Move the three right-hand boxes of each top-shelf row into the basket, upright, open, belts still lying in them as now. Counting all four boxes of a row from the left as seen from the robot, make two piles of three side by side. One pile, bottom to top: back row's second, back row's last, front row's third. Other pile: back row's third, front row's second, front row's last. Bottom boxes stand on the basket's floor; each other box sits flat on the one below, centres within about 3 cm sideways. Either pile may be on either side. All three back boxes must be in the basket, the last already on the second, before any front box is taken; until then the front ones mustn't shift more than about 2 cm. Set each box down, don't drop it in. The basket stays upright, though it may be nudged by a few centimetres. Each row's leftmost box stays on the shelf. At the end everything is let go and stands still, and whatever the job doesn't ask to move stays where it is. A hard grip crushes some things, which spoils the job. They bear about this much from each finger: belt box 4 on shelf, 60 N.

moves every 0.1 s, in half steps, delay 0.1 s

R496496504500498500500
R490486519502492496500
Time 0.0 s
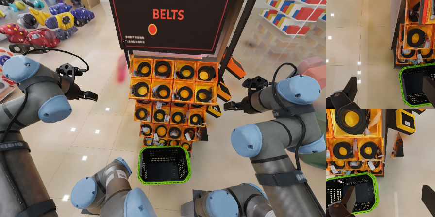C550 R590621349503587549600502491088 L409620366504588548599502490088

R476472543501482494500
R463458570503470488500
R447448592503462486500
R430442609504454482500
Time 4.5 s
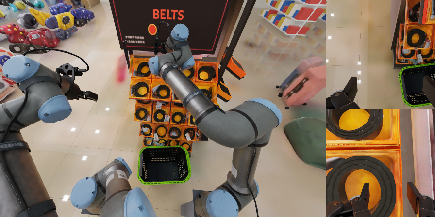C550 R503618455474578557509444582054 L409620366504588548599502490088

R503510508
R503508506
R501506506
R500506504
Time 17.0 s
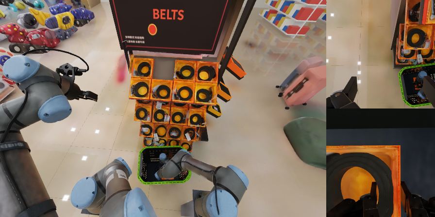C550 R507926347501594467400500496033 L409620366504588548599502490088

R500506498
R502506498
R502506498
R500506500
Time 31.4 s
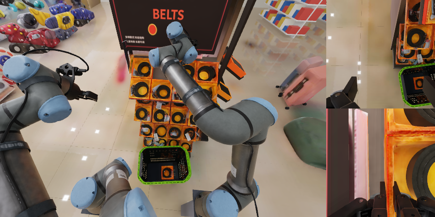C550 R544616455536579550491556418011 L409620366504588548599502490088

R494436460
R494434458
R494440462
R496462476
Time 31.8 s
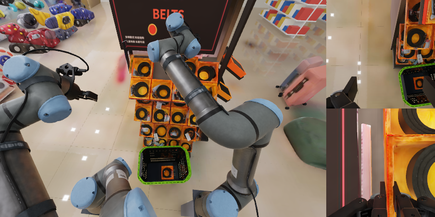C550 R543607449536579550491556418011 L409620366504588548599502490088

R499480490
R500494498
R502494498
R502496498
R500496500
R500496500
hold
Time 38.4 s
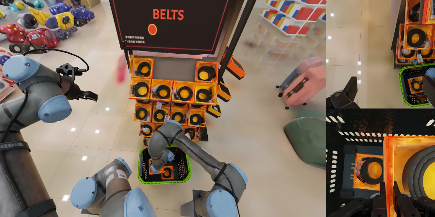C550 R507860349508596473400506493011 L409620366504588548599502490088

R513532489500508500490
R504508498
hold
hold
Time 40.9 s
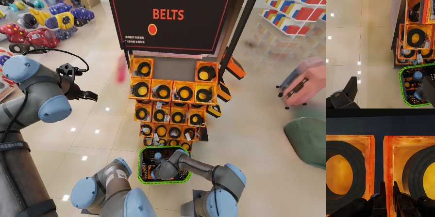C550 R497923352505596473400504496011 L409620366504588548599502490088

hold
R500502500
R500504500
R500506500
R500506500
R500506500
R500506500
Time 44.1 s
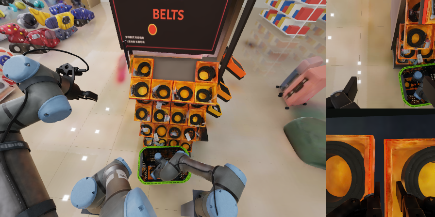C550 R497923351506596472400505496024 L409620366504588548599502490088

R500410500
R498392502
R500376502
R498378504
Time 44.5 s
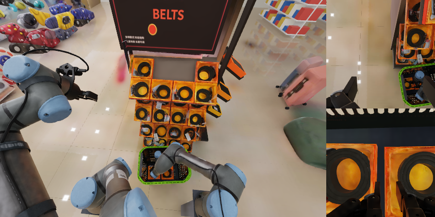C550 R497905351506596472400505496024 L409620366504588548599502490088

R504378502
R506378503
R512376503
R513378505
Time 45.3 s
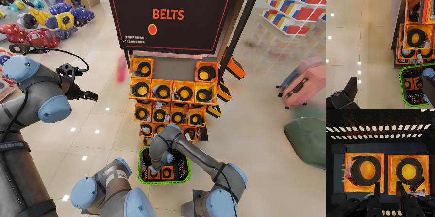C550 R502861352506596472400505496024 L409620366504588548599502490088

R529380505
R529380505
R531380505
R531380505
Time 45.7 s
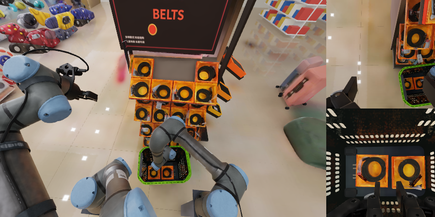C550 R506842353505596472400505496024 L409620366504588548599502490088

R533382505
R531382505
R532382503
R532380503
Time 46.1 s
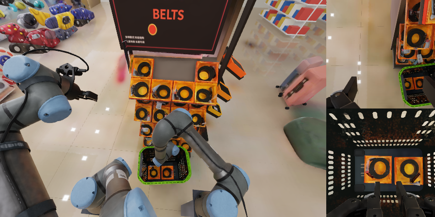C550 R512818354505596473400504496024 L409620366504588548599502490088

R530392503
R526402503
R520428502
R516444502
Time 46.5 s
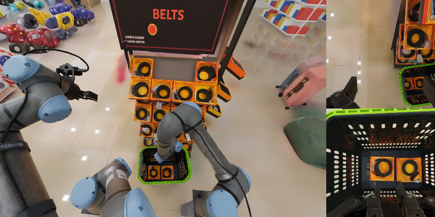C550 R517800354505596473400504496024 L409620366504588548599502490088

R508472501
R504488500
hold
hold
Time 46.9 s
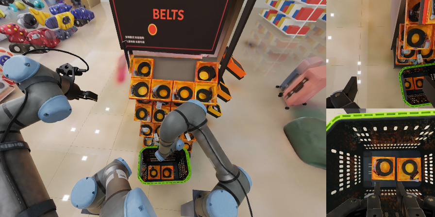C550 R518797355505596473400504496024 L409620366504588548599502490088

R512472497502506502500
R524444496504510504500
R538404494507516505500
R542388494507520507500
R545376492507524507500
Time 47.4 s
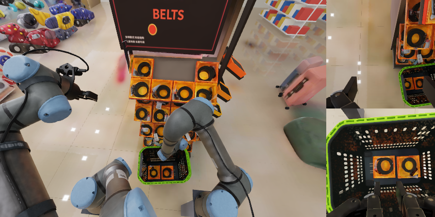C550 R524783354501597476400502504024 L409620366504588548599502490088

R547378491507524507500
R547376491507524507500
R547376491509526507500
R547376491509526507500
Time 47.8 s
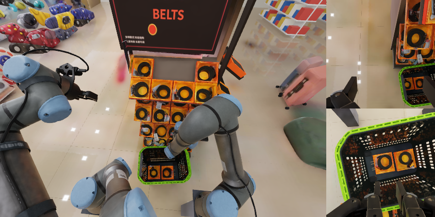C550 R531763352493598480402497518024 L409620366504588548599502490088

R547378491509526507500
R548378493507526509500
R547378491509528509500
R547378491509530509500
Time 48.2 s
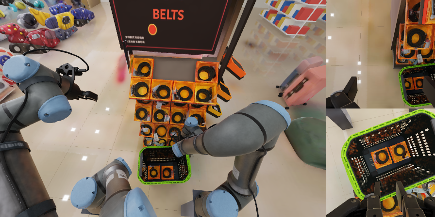C550 R541738351485598488407490535024 L409620366504588548599502490088

R547378491509530509500
R548378493509530509500
R547378491509528509500
R547378491509530509500
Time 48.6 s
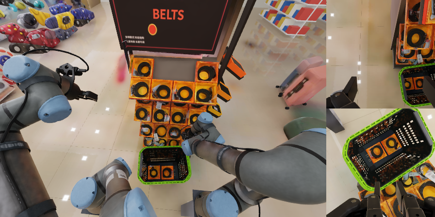C550 R549716350478597497416482551024 L409620366504588548599502490088

R547378491509530509500
R546376496509530509500
R546376498509530509500
R545376510509530509500
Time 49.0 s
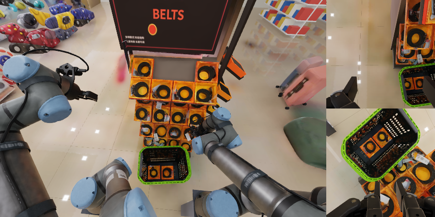C550 R558694349473596507428475565024 L409620366504588548599502490088

R544378518509530509500
R542382534509530509500
R539384544509530509500
R534390561511530509500
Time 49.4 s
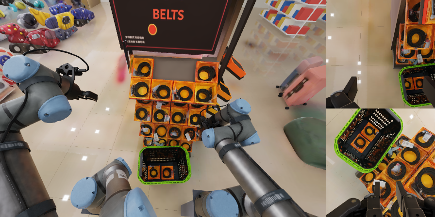C550 R565672354470594518443467575024 L409620366504588548599502490088

R531394571511530509500
R526406586509530509500
R523412594507530509500
R518424603507528509500
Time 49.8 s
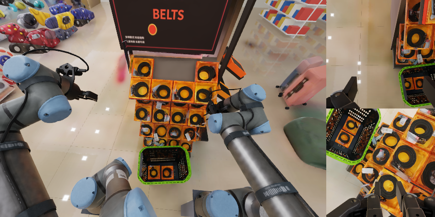C550 R570655367469591529458460581024 L409620366504588548599502490088

R517426609509528509500
R515432613509528509500
R515432613509528509500
R515434611509526507500
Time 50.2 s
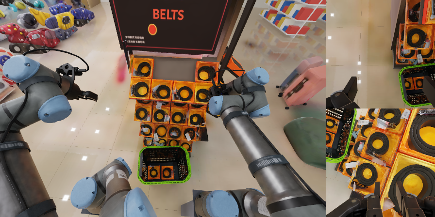C550 R573642387470587539475454585024 L409620366504588548599502490088

R513432611509526507500
R513432613507526507500
R513432613507526507500
R515432613507524507500
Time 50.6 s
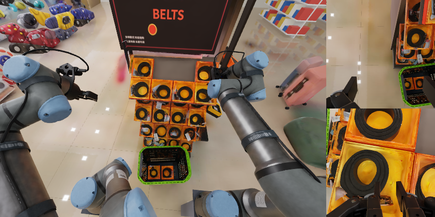C550 R575627410473583549494448585024 L409620366504588548599502490088

R515434611507524507500
R515434613507520507500
R515434611507520505500
R514444597504512504500
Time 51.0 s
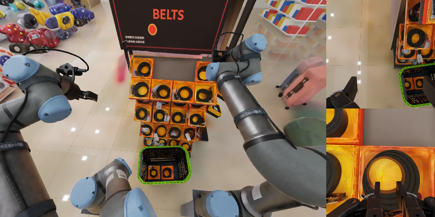C550 R578615430477579556507444582024 L409620366504588548599502490088

R510454581
R507470554
R504478538
R504492518
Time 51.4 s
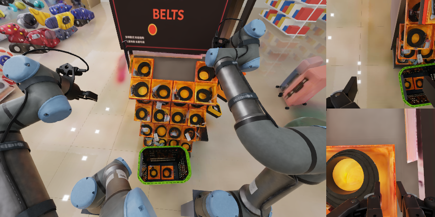C550 R580608442478579557510443582024 L409620366504588548599502490088

R501498508
hold
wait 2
R501512506
R503520512498498498500
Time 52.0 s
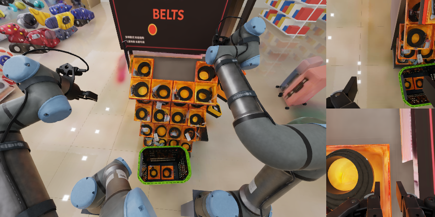C550 R580608443478579557510443582024 L409620366504588548599502490088

R504524518
R506520516
R503518514
R503510510
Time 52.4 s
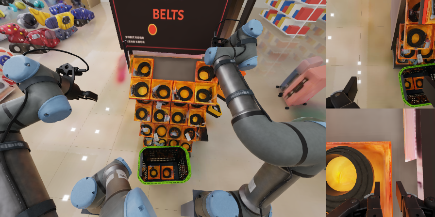C550 R580611446478580556509444582024 L409620366504588548599502490088

R501512510
R503512508
R501514510
R503512508
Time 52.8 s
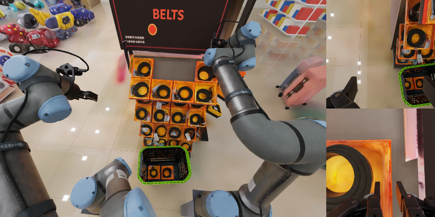C550 R581613447478580557509444582024 L409620366504588548599502490088

R501512508
R501512508
R501510508
R501510506
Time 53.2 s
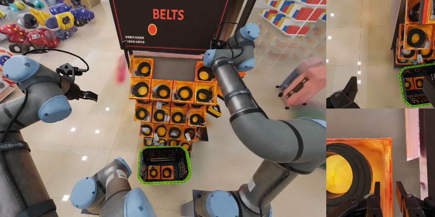C550 R581615448478580557509444582024 L409620366504588548599502490088

R501510506
R501508506
R502508504
R502506504
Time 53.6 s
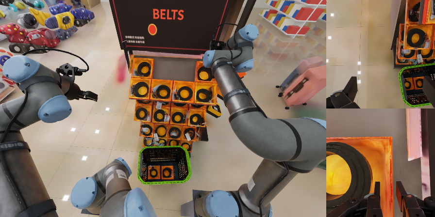C550 R581616449478580556509444582024 L409620366504588548599502490088

R502506504
R500506504
R500504504
R500506504
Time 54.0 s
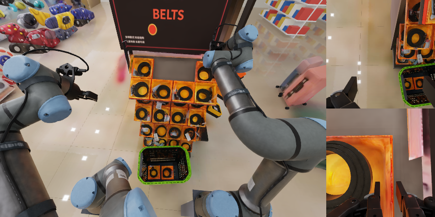C550 R581617449478580556509444582024 L409620366504588548599502490088

R500508504
R500506504
R500506504
R500506504
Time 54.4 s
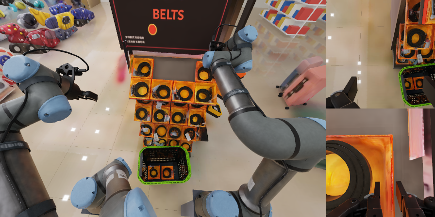C550 R581618450478580557509444582024 L409620366504588548599502490088

R500506504
R501506506
R502506504
R502504504
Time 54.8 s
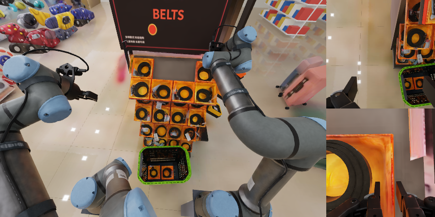C550 R581619451478580556509444582024 L409620366504588548599502490088

hold
hold
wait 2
R500500502500500500477
R500498504500500500477
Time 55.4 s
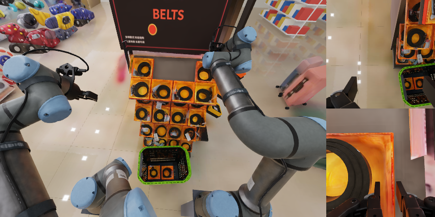C550 R581619451478580556509444582024 L409620366504588548599502490088

R500492500500500500478
R499490494500500500490
R496476482500500500490
R495462474500500500490
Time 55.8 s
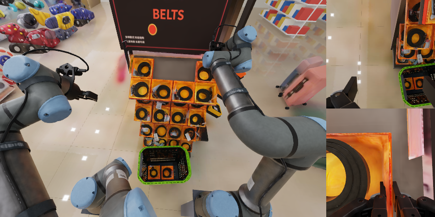C550 R581618451478580557509444582011 L409620366504588548599502490088

R493446465
R494438460
R492436459
R494442460
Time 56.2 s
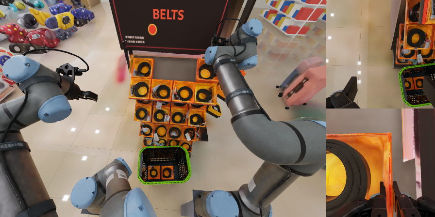C550 R580608444478580556509444583011 L409620366504588548599502490088

R496462476
R499482488
R500496498
hold
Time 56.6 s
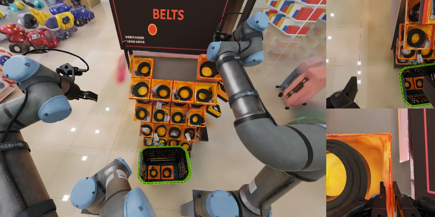C550 R580604441478580556509444583011 L409620366504588548599502490088

R498496498
R498496498
hold
hold
hold
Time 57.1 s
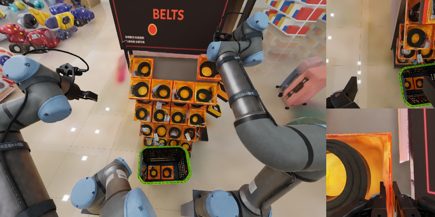C550 R580603441478580556509444582011 L409620366504588548599502490088

hold
R483506486498494498490
R432528442489482495490
R370560378479462492490
R324590308469446487490
R317610255462434484490
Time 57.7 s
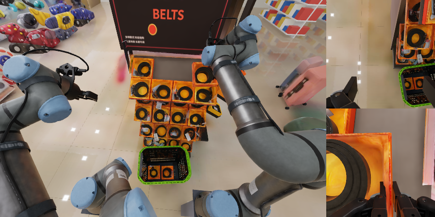C550 R561612423472586543490453588011 L409620366504588548599502490088

R385576328475456488490
R405582314475454488490
R421596291473450487490
R429584312475454488490
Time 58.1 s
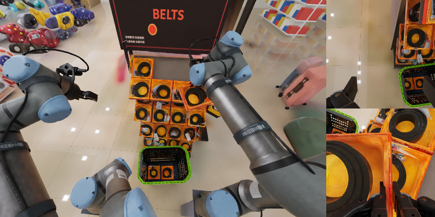C550 R542626391470593520463469587011 L409620366504588548599502490088

R460574339479462490490
R476566362481466492490
R480570355481466490490
R494528436492484497490
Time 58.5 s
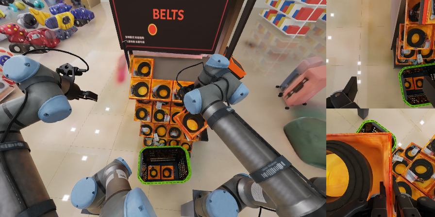C550 R533642356475597497437486576011 L409620366504588548599502490088

R498508484
hold
hold
hold
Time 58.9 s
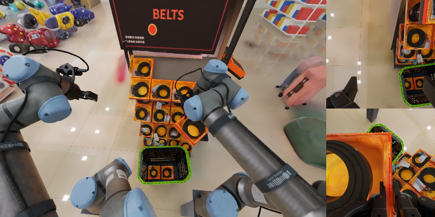C550 R533643354475597496435487575011 L409620366504588548599502490088

R494512505500498498490
R478538518500488496490
R451578537499474494490
R424622550499460492490
R403666554499450488490
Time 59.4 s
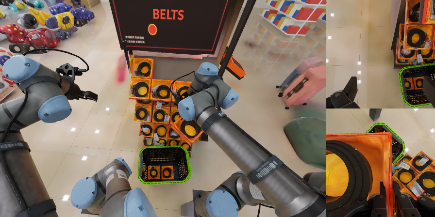C550 R526655360479597493426489566011 L409620366504588548599502490088

R390704545499440486490
R384738527496430484490
R386766503494422484490
R397786476492418483490
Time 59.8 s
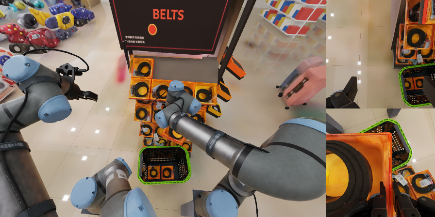C550 R508689366490599486407496536011 L409620366504588548599502490088

R416796446492416485490
R456690456495446490490
R474684440493446491490
R489698425493440489490
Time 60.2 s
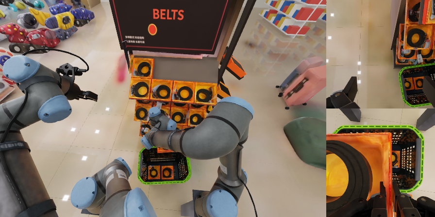C550 R494735358506598481401504491011 L409620366504588548599502490088

R499766386488418483490
R527734387488422485490
R546702391486430485490
R559664404489438487490
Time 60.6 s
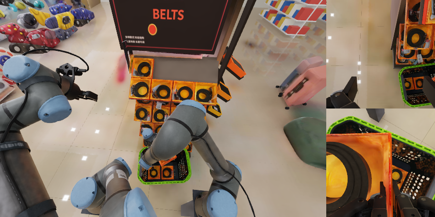C550 R495775340523596481415510448011 L409620366504588548599502490088

R558628420489450489490
R550590441491462493490
R533554465495478494490
R517524484498490498490
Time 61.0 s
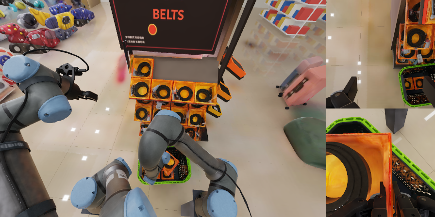C550 R505797327534593484435510425011 L409620366504588548599502490088

R506506495
hold
hold
hold
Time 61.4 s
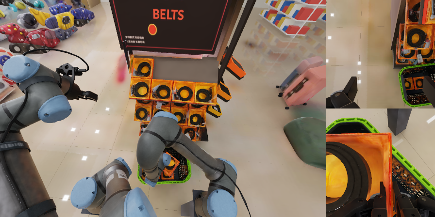C550 R506799326534593484437510423011 L409620366504588548599502490088

hold
R498506502
R487522509500504500490
R472548523502510502490
R459576534502518502490
R452602545502522504490
R447624551500526504490
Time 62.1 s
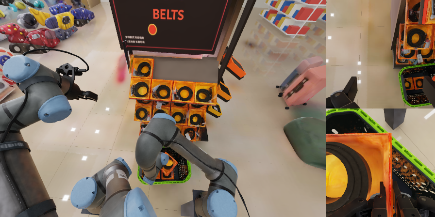C550 R499811331532593482430510429011 L409620366504588548599502490088

R451644557500530504490
R456660561501534506490
R468674559501536506490
R477684556501536506490
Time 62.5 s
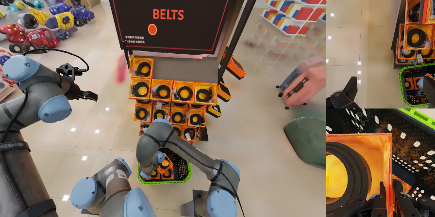C550 R491839342524594477417508445011 L409620366504588548599502490088

R491690553500536504490
R506690546500538504490
R521686534501538506490
R532676523499536506490
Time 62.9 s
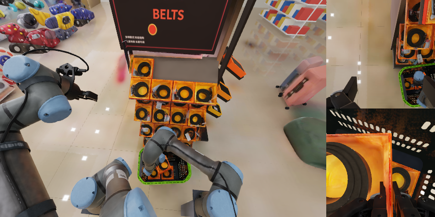C550 R491873350515595473406505466011 L409620366504588548599502490088

R540664514499534506490
R545646506498532504490
R548628497500530502490
R545606492500524502490
